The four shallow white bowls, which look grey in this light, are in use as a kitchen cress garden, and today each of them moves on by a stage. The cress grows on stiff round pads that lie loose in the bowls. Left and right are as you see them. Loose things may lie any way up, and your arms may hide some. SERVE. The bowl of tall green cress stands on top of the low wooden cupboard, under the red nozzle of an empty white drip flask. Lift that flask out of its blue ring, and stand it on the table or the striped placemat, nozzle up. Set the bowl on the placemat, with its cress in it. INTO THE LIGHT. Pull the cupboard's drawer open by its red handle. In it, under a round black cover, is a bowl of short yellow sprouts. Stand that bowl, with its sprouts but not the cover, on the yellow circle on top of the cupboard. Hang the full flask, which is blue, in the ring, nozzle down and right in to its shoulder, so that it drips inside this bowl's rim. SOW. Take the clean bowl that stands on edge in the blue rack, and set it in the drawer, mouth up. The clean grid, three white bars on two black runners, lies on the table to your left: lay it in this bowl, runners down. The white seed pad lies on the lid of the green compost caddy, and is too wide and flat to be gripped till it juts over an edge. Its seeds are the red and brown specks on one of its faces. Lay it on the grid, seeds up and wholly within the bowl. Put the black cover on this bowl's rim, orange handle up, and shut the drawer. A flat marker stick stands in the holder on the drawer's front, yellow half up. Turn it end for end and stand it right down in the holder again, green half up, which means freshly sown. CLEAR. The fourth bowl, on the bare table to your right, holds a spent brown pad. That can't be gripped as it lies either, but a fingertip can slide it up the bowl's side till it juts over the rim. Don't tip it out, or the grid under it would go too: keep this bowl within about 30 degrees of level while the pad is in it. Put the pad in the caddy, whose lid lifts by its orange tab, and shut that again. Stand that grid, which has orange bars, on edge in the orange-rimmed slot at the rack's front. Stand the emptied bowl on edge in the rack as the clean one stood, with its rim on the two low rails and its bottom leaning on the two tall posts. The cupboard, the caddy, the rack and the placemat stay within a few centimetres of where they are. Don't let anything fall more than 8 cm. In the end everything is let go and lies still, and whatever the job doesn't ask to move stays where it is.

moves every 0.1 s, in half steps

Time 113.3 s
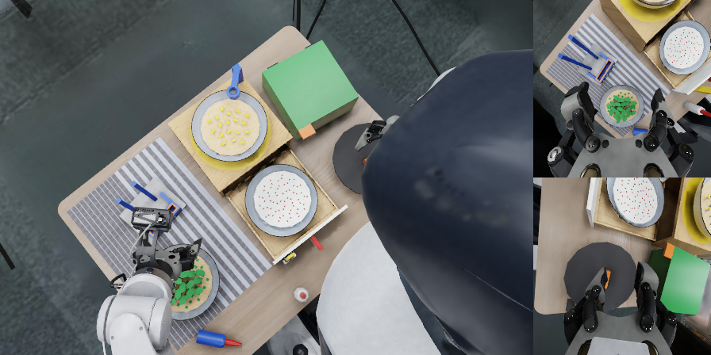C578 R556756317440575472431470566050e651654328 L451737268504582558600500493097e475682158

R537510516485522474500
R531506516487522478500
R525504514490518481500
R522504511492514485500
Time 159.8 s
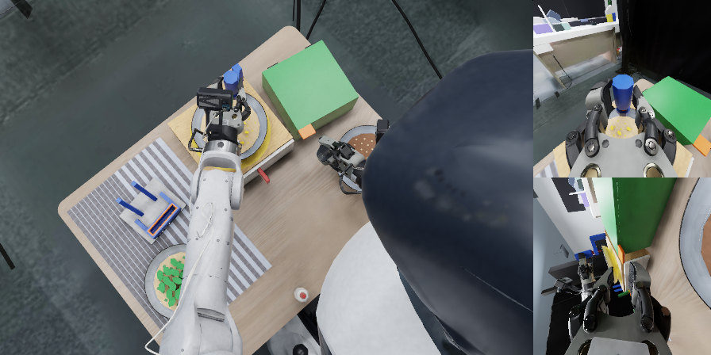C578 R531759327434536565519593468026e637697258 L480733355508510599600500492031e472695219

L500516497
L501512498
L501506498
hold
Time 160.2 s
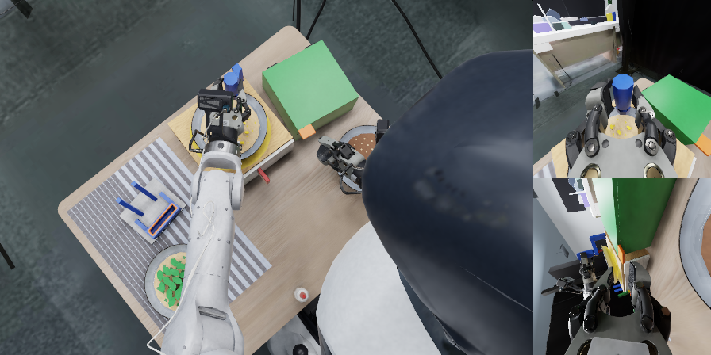C578 R531759327434536565519593468026e636698258 L480735355508510599600500492031e473695220

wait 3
R480512517 L500502497500500500533
R460522534 L500502497500500500534
R454522542 L500502500500500500529
R456518539 L500502500500500500510
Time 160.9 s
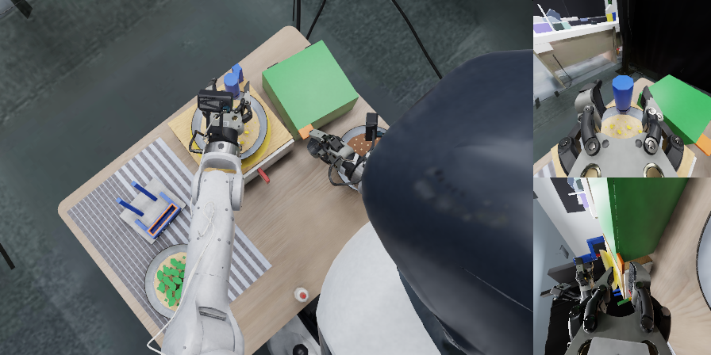C578 R526762332434536566518593467026e631701261 L480735355507510599600500493062e473695220

R472482526493500496500 L499494470
R484448515487500491500 L497486442
R491420513485500493500 L494488424
R495444512493500496500 L497492451
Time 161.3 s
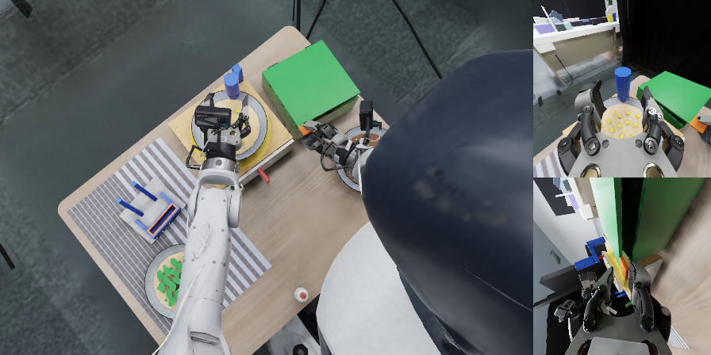C578 R522755336436546562524588459026e629703262 L479733345507510599600500493063e469695208

R493444518493500496500e492502491 L499494452
R492442519487498491500e480508493 L497488439
R484420528484502494500 L494492424500498500500
R486442522491502498500 L497494451
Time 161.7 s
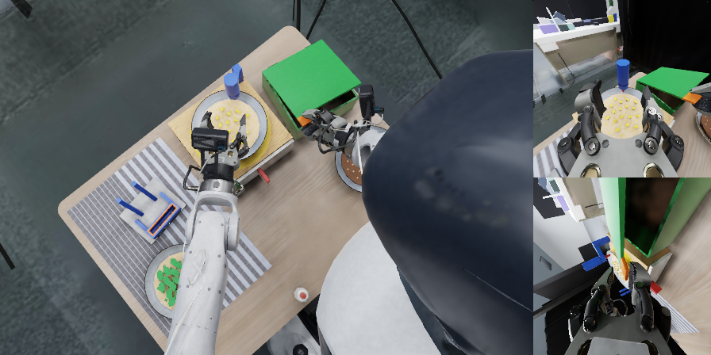C578 R521745339439556556529582450026e626704261 L478731333507510599600500493063e466694197

R483444530493502499500 L502496452503500500500
R483448533487500491500 L499490439506498500500
R474426546487500494500 L497498424e503490429
R480444536493502499500 L500498450e506494453
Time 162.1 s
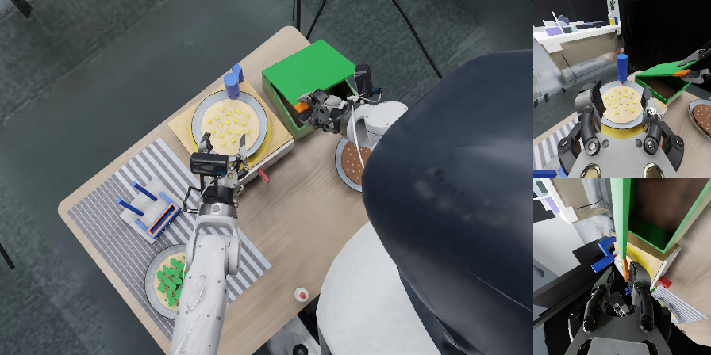C578 R518736344442565550534575443026e617708266 L478730322506508600600500494063e466692186

R478450539494502498500 L499496452503498500500
R475456542487500491500 L500492442506498500500
R466438558487500494500 L499498428
R479460543492498491500e506494653 L499498455501498498500
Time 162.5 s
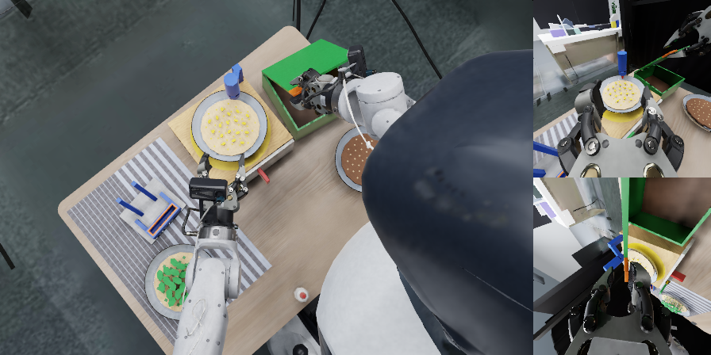C578 R513728349445571544535567435026e611710282 L477729311505505600600500495063e466689177

R477460554492498488500e487482651 L500496460
R473458566492498488500 L500494450504498498500
R469456573491498489500 L498498438
R480470548495500493500e477468588 L501502462
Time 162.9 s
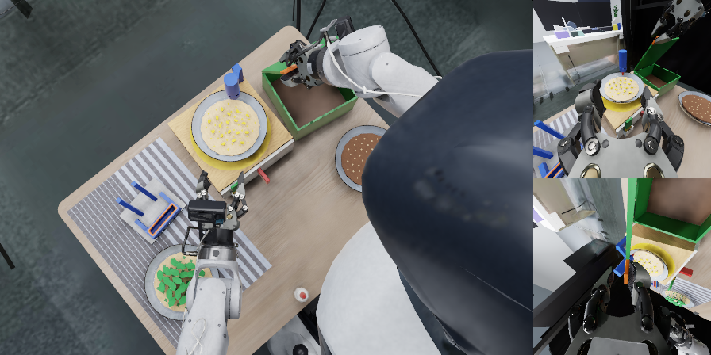C578 R508722359449578536540558429026e604706306 L477728301503503600600500497063e465685170

R478476550495500493500e472466576 L500498469503500500500
R472484558488500490500 L498492462
R466476574486502488500 L497498451502498501500
R475480547492500494500e473456566 L500498469
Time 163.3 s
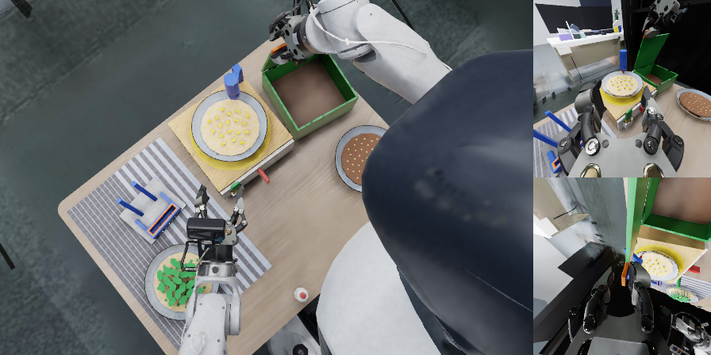C578 R503719368454584528543549424026e596699320 L477728294503501600600500497063e465681166

R477486546494500495500e482452564 L501500474
R480498551491500492500 L501496474
R479496556491502492500 L499498473501500498500
R481494541492500494500e478452544 L501498477e506492484
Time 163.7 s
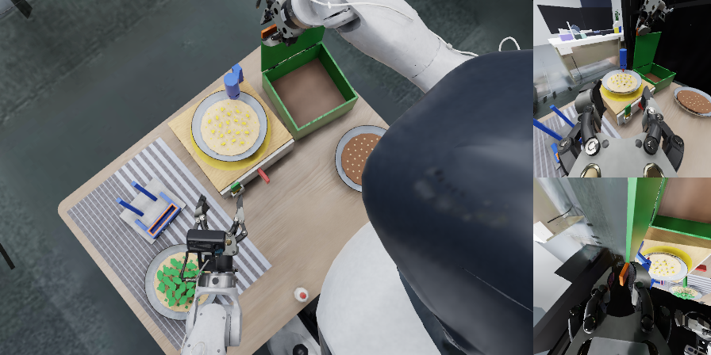C578 R498719376458588522545541421026e591691329 L477727289503500600600500497063e465679163

R483496530494500495500e489452543 L500498484
R493498533497500495500 L499498489
R495502527497500495500 L501496493
R494502519 L501498493
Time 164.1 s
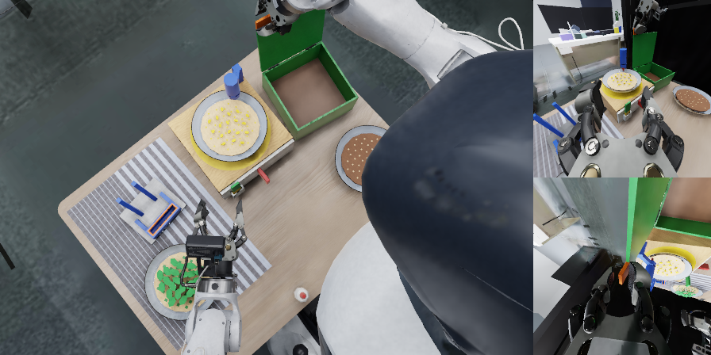C578 R496719381460590519546537420026e588684335 L477727287503500600600500497063e465678161

R491500513497500497500e502464528 L502498494
R491500513e507458532 L500498494500498500500
R502500525501500496500 L501498496
R500500521498502496500 L501498496
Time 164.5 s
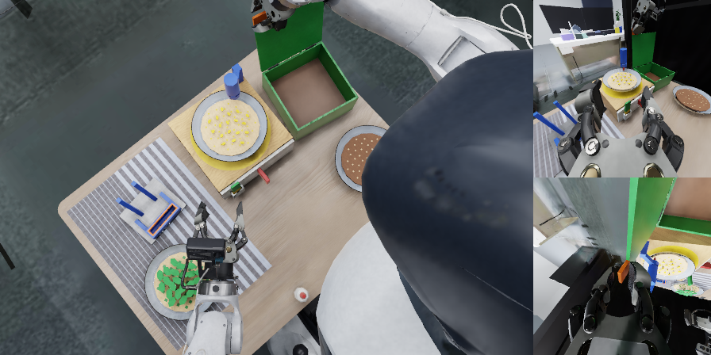C578 R495719383461591517547535419026e588679338 L477727286502500600600500498063e465677161

R500500513
R497500503e505478515
Re511480515
R508500509
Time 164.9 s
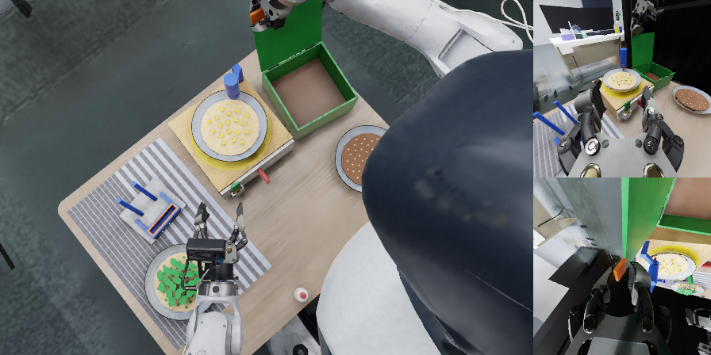C578 R494719384462591516547534418026e588676340 L477727286502500600600500498063e465677161

R506498508
R505500504
R503500503
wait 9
R498460506500498500508
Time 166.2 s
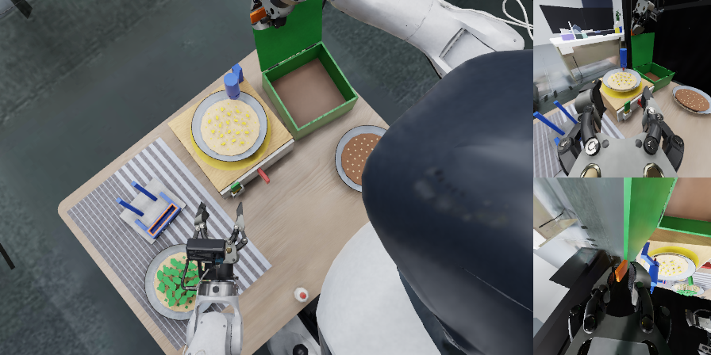C578 R495718384462591516547534418027e588675341 L477727286502500600600500498063e465677161

R495418509502498501508
R495426509503500503506
R499460502e514462520
R513488482e536470520
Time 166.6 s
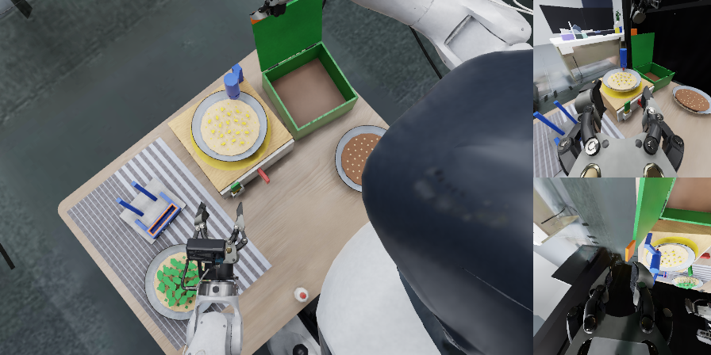C578 R494708383461591516547534418034e589670344 L477727286502500600600500498063e465677161

R526492472
R535496453
R539502439
R542506436e562482511
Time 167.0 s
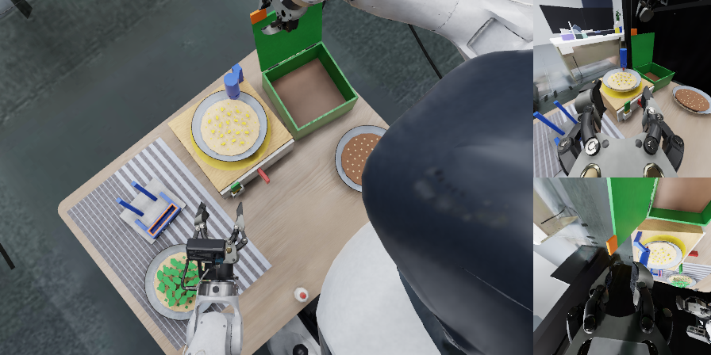C578 R500706373461591516546534418034e598668345 L477727286502500600600500498063e465677161

R527504462e544468514
R533510470502498494467
R541512458500498494467
R545520441498494493479
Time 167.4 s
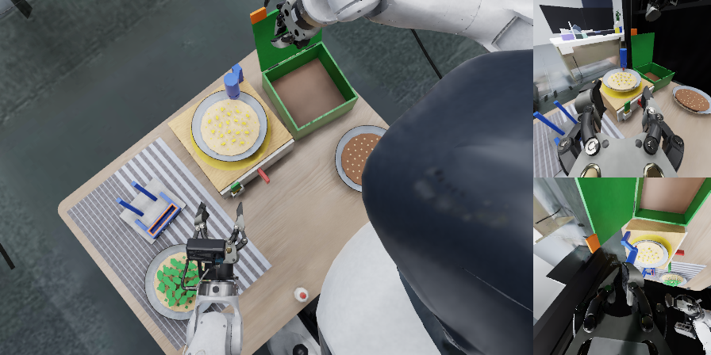C578 R507708365463592516548533419001e606665346 L477727286502500600600500498063e465677161

R531516466e533476504
R532526472500494494500e532472506
R543534474501494490500
R551544465498492487500
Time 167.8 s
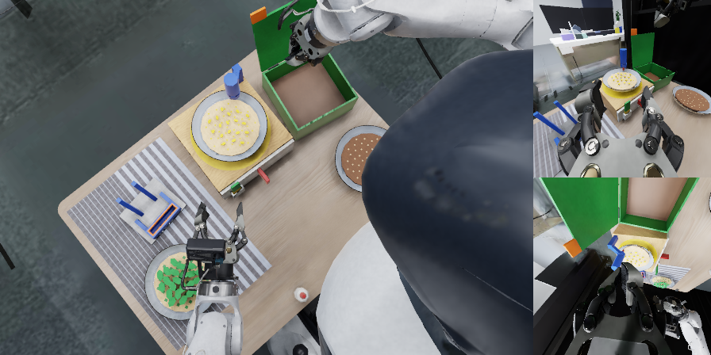C578 R513712359466593514553531421000e612662347 L477727286502500600600500498063e465677161

R532530475498494493500
R532534478498494493500
R539544473498492490500e523488498
R550554466496490486500e525486498
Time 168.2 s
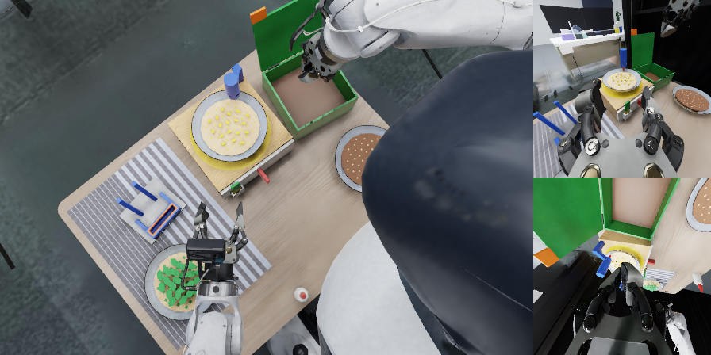C578 R521721352473596510559525423000e617662346 L477727286502500600600500498063e465677161

R534532482499494492500
R531530482499494492500
R540542474499492489500
R550554466496490486500
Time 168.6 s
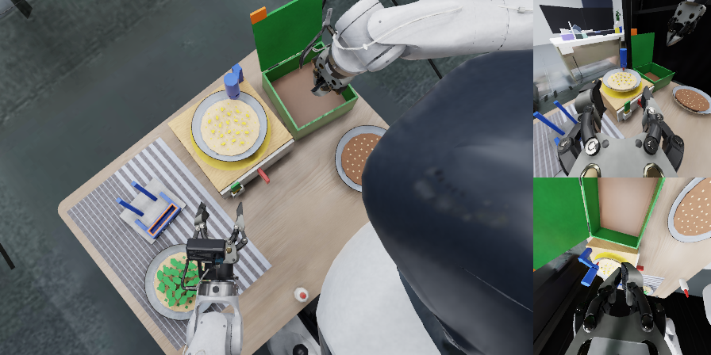C578 R528728348479597508564520426000e620661345 L477727286502500600600500498063e465677161

R532534478497492492500
R532534478498492490500e508492499
R540542474499492489500e511494499
R549552468498490487500
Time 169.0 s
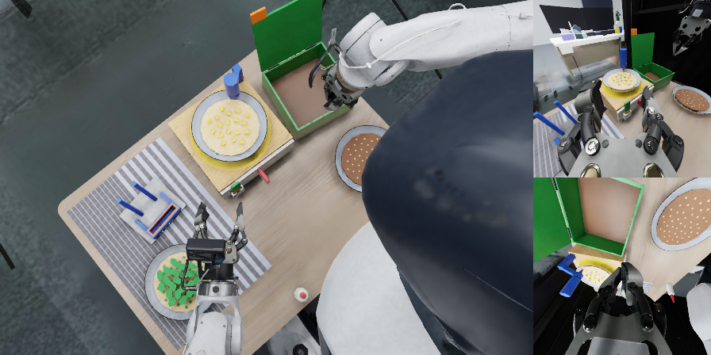C578 R536736343485599506569515430000e622661344 L477727286502500600600500498063e465677161

R531532479498494493500
R532536478497494492500
R538544474498492490500
R548558465496490486500
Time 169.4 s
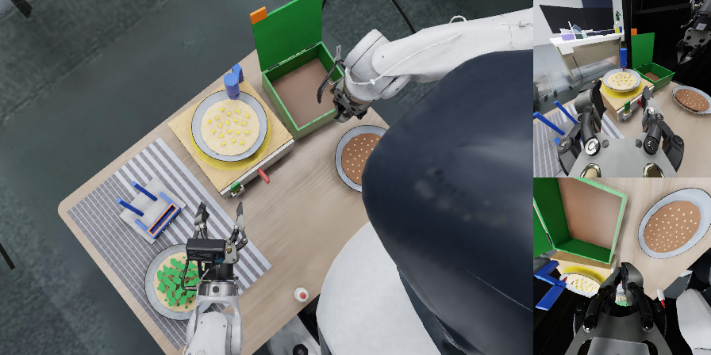C578 R542744339491600504573509433000e624662343 L477727286502500600600500498063e465677161

R531538476497494492500
R523542483498496493500
R523556485500494494500
R528566476497494492500
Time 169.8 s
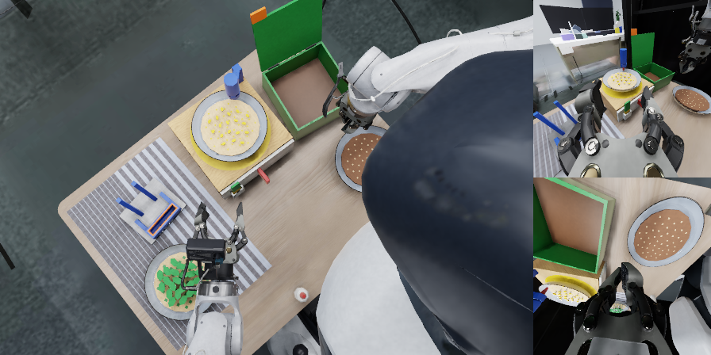C578 R547753336495600503576506435000e625665342 L477727286502500600600500498063e465677161

R521546481497496495500
R509540489
R502540494
R502538494
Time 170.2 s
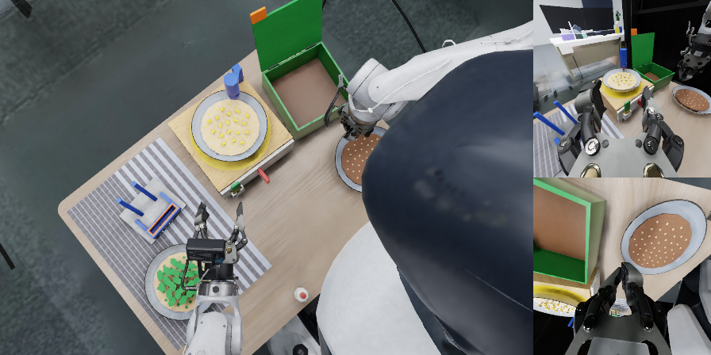C578 R549761334497600502577504436000e624668341 L477727286502500600600500498063e465677161

R501530496
R501526496
R501522496
R501518496
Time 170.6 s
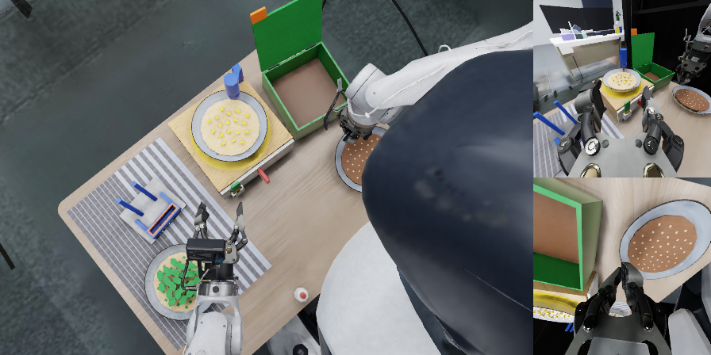C578 R550765334497600502577504436000e623669340 L477727286502500600600500498063e465677161

R500516497
R501518496
R500518494
R501512496
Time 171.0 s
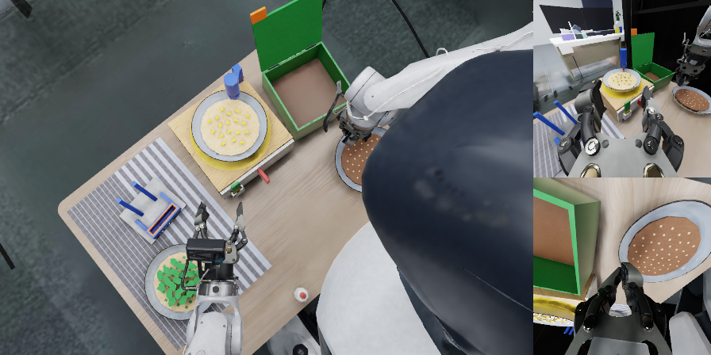C578 R550768334497600502577504436000e622670340 L477727286502500600600500498063e465677161

R500506497
R498504499
R500504497
R500502497
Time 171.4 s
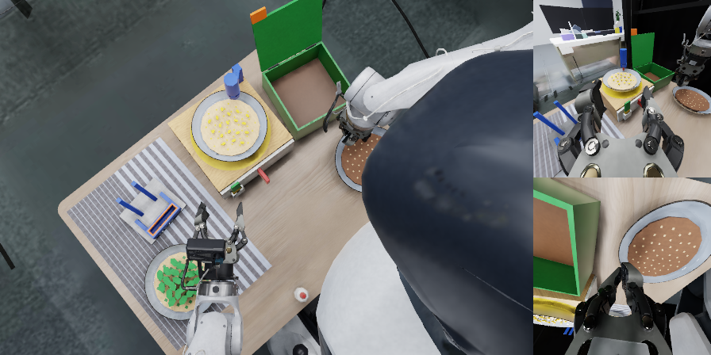C578 R550769334497600502577504436000e622671340 L477727286502500600600500498063e465677161

R500502497
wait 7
R500530497
R500560497498500499500
R505554494
R505536494
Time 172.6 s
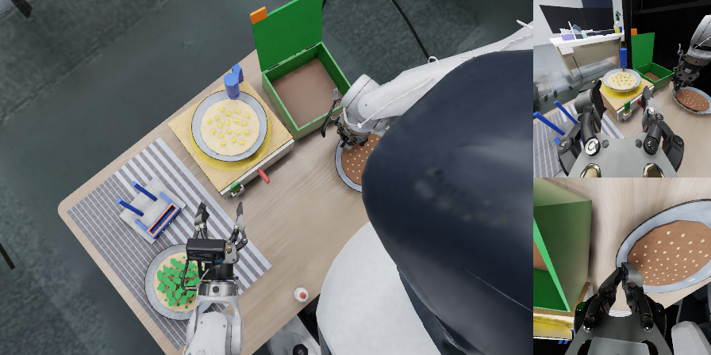C578 R550777333497600501577503437000e619674339 L477727286502500600600500498063e465677161

R504528495
R509522492
R511516491
R513510488
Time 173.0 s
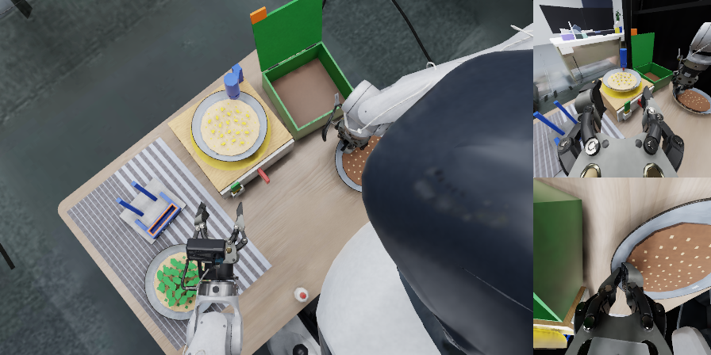C578 R551781332497600501577503437000e619676338 L477727286502500600600500498063e465677161

R516510487
R520506486
R524502484
R526498482
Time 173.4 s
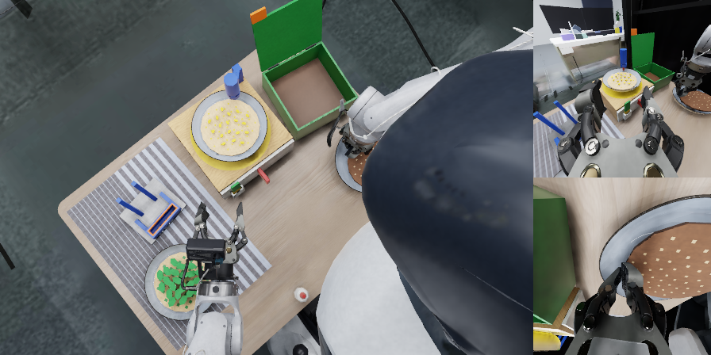C578 R554782329497600501577503437000e621676338 L477727286502500600600500498063e465677161

R526494482
R523494485
R520496488
R519498490
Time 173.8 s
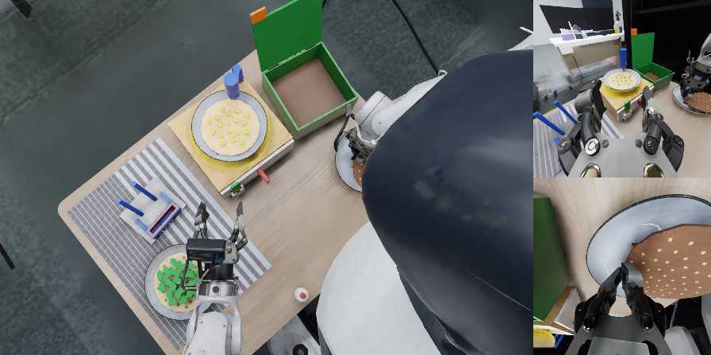C578 R558781326497600501577503437000e624674337 L477727286502500600600500498063e465677161

R514500493
R512500495
R514498493
R515498492
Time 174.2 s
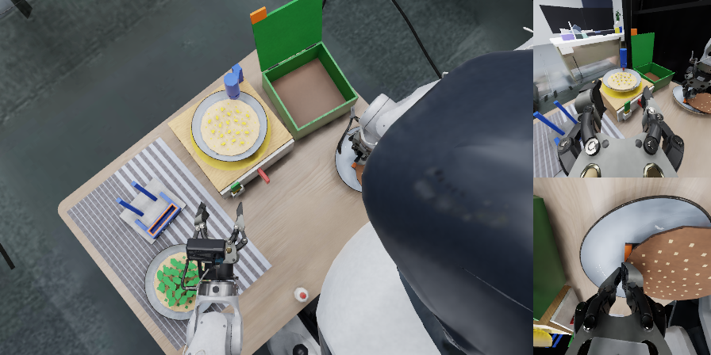C578 R559781324497600501577503437000e626674337 L477727286502500600600500498063e465677161

R515500492
R511500496
R507500498
hold
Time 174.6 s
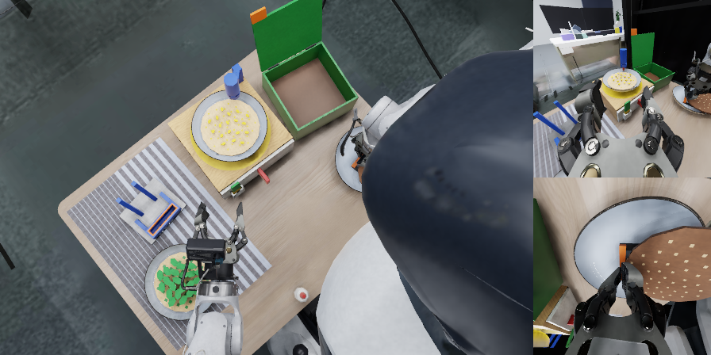C578 R561781323497600501577503437000e627673337 L477727286502500600600500498063e465677161

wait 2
R502462501503502500500
R500424500503502503500
R497428492513500516500
R504450483522500524500
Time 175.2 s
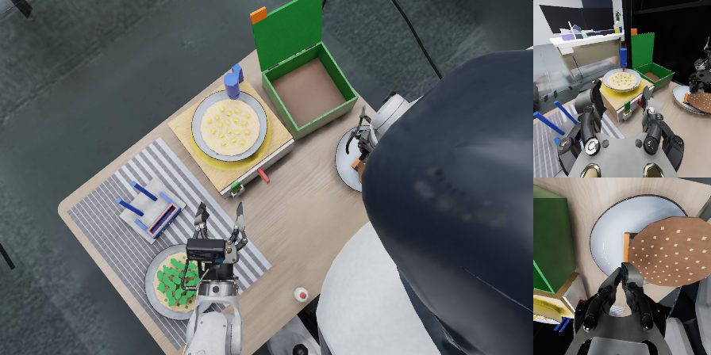C578 R560770323490599509576513436000e632669336 L477727286502500600600500498063e465677161

R522472459520500525500
R526478454520500525500
R530482452520500525500
R529482451520500525500
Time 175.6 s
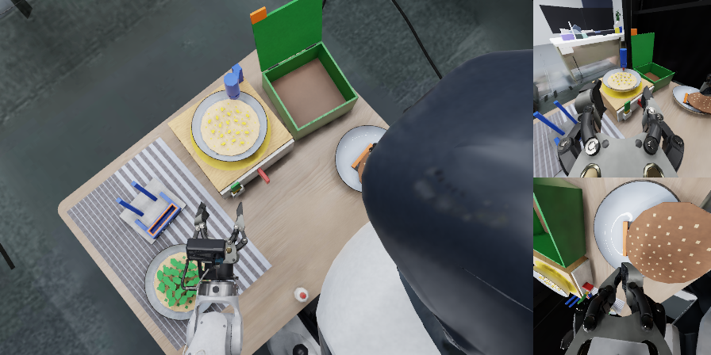C578 R563764317470592526570540441000e641666332 L477727286502500600600500498063e465677161

R530484449520500525500
R530484449520500525500
R534486448520502525500
R536488449520502525500
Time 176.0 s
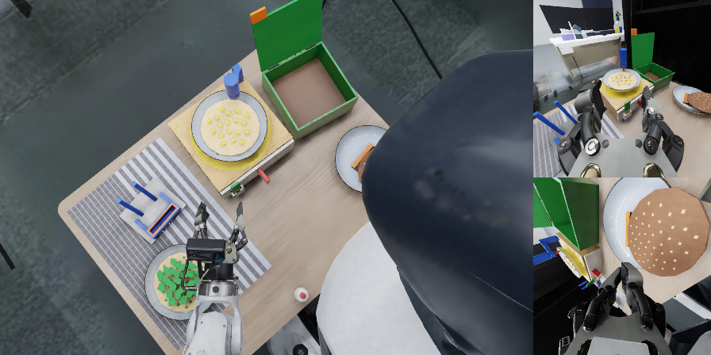C578 R567759309452577542558564450000e645667328 L477727286502500600600500498063e465677161

R544496448522500524500
R552500452522500524500e518532460
R566512456517498520500e522524459
R577518466513500516500
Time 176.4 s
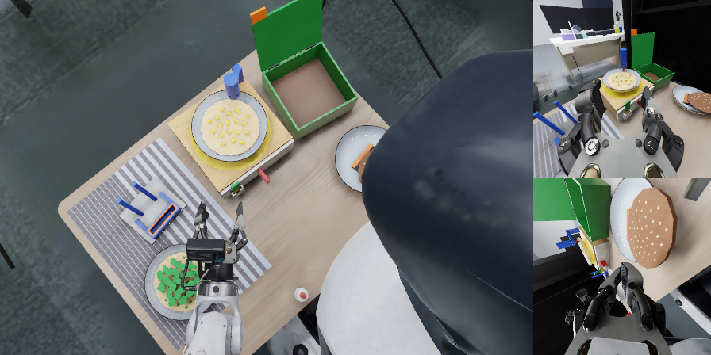C578 R576758302439559553544581461000e648673321 L477727286502500600600500498063e465677161

R573520473512500513500
R561522478511500509532
R548524483508500506532e518514463
R537520487506500505525e521506463
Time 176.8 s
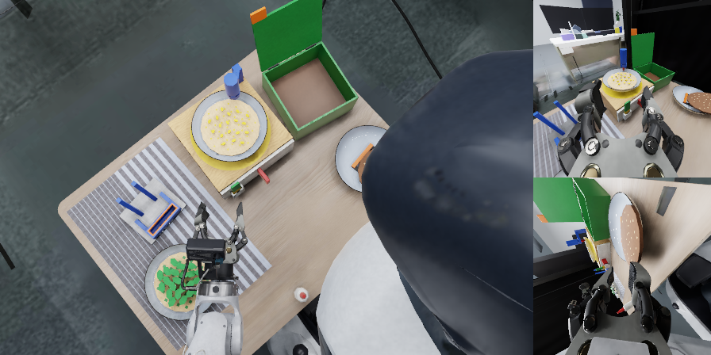C578 R587761299435550557538587467029e650676316 L477727286502500600600500498063e465677161

R526514494503500503506
R514518499
R503520503
R502520504e511504478
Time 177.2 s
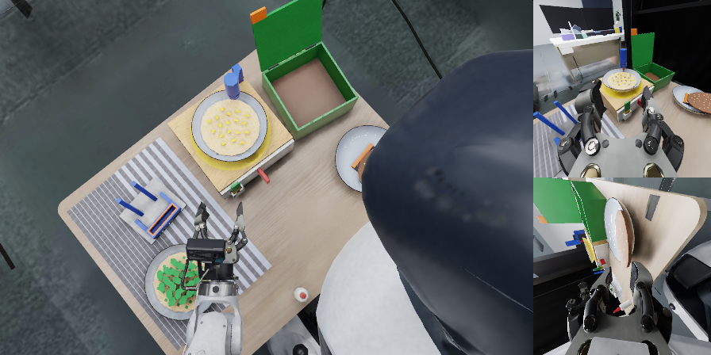C578 R590765298435550557538587468032e651677313 L477727286502500600600500498063e465677161

R499516504e514502475
R506514505
R504514501
R500516503
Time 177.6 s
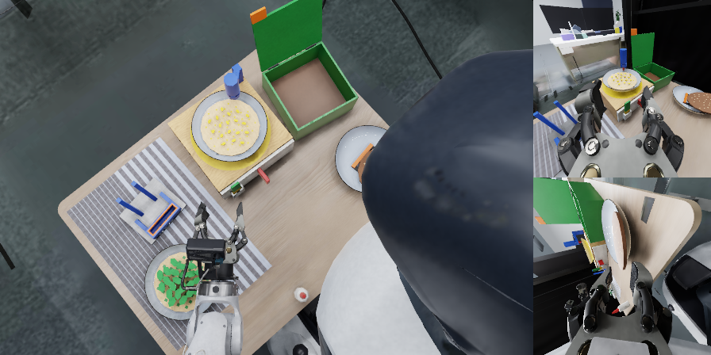C578 R591768298434549557538587468032e653677310 L477727286502500600600500498063e465677161

R499512504e507504480
R496506505e509502484
R503502503
hold
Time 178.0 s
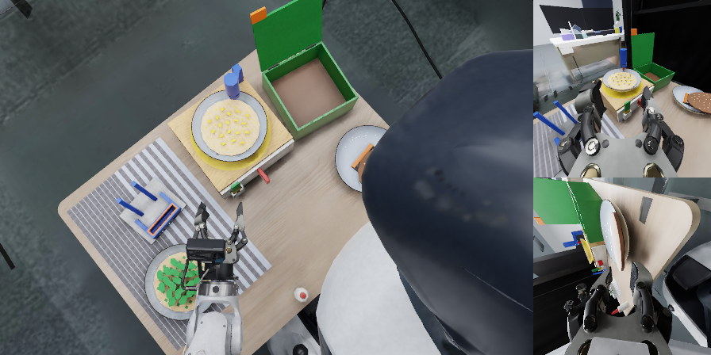C578 R591769299434549557537587468032e654677308 L477727286502500600600500498063e465677161

hold
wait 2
R489508509
R481514516
R476512522
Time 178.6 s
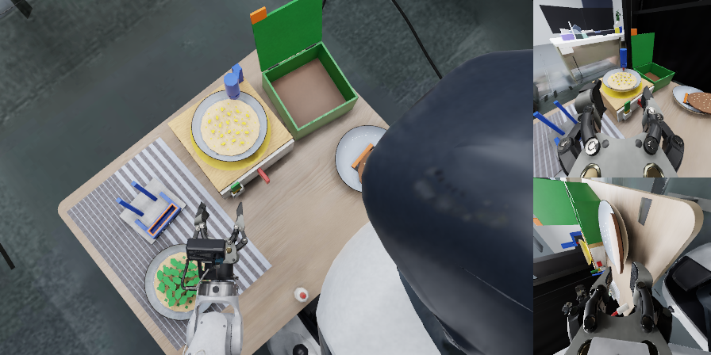C578 R589771300435550557538587467032e653678308 L477727286502500600600500498063e465677161

R480510517500500500500
R484508515
R485506511e504498495
R487506512499500502500e505498494
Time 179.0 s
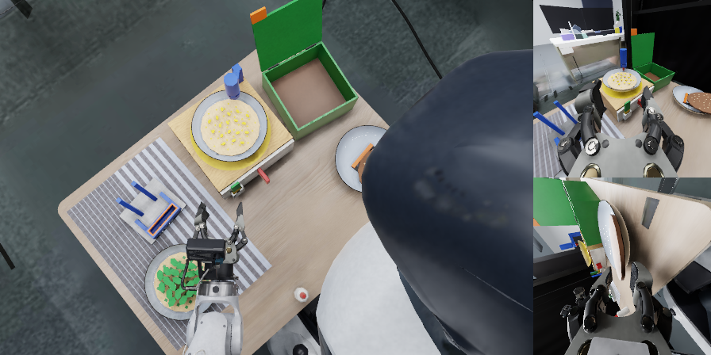C578 R586772303434550557538587467032e653679309 L477727286502500600600500498063e465677161

R492506509
R492506509
R492504506498500499500
R493502505500500500469
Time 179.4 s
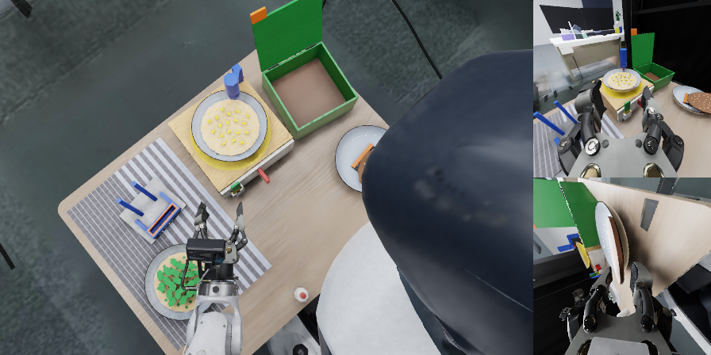C578 R585774304435551556538586466026e653679308 L477727286502500600600500498063e465677161

R495498503500498500469
R497498503500498500481
R500500503500500500491
R502500501500500500491
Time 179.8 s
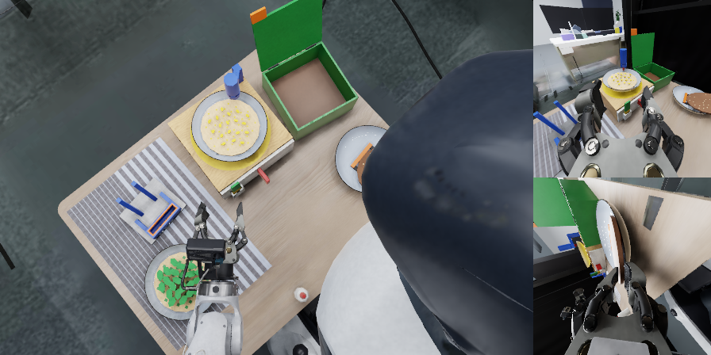C578 R584773304434551556538586466010e653678309 L477727286502500600600500498063e465677161

R502502501500500500491
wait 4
R499462504
R496424505501502498491
R474418518500508500492
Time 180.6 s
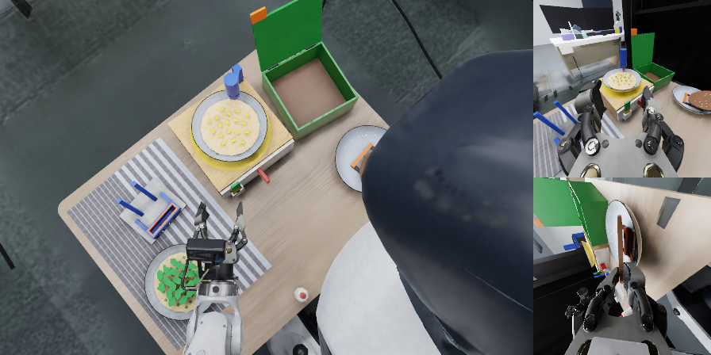C578 R583765305436551557538586466007e654674311 L477727286502500600600500498063e465677161

R451434529499514502494
R438446539500516503494
R436454538500516503494
R436458538500514503494
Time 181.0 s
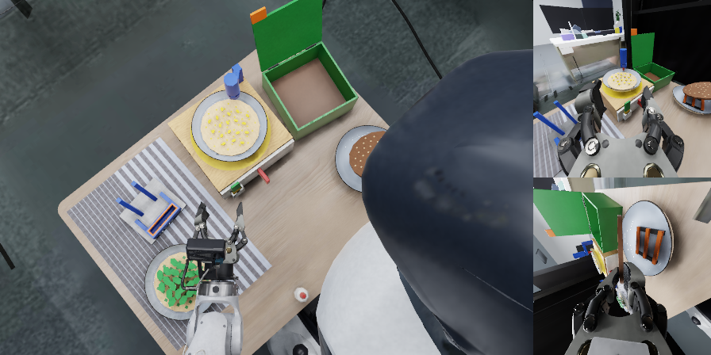C578 R573756312443552563535585462007e654673313 L477727286502500600600500498063e465677161

R455470522502508504494e502508488
R456470523502510504494e503512484
R454470526499514502494
R437460533499516504494
